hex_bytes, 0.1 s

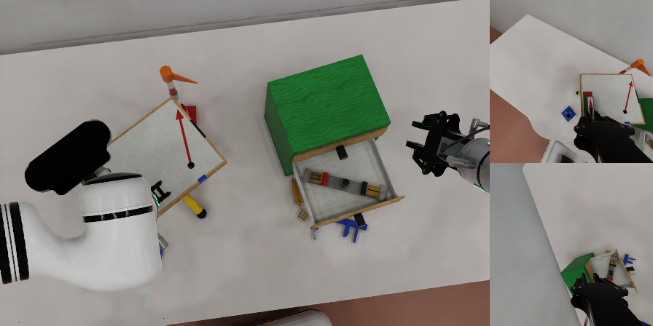R 257 704 232, -19 85 50, -21 46 -86, 24. L -152 723 131, -16 96 21, 77 -1 64, 15. Camera 935, 0 97 26, 100 0 0

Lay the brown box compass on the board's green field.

8008008008008008009B67FE7FA806800800800FFF
